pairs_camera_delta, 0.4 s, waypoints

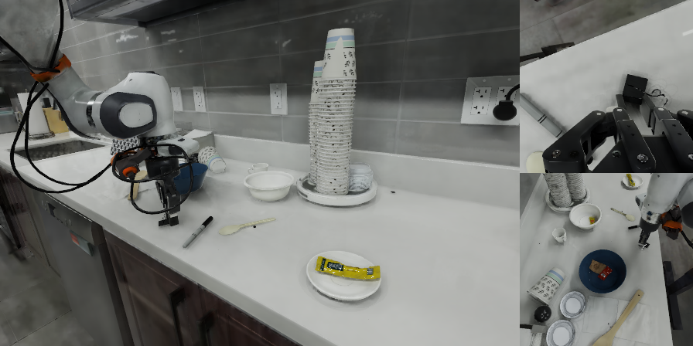R -223 115 702, 5 95 31, -53 -24 81, 25. Camera 337, -5 -94 -32

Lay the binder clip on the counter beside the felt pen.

position x=+1 y=-2 z=-3 rotation rx=+0.4 ry=+0.1 rz=+0.3 grip=-25
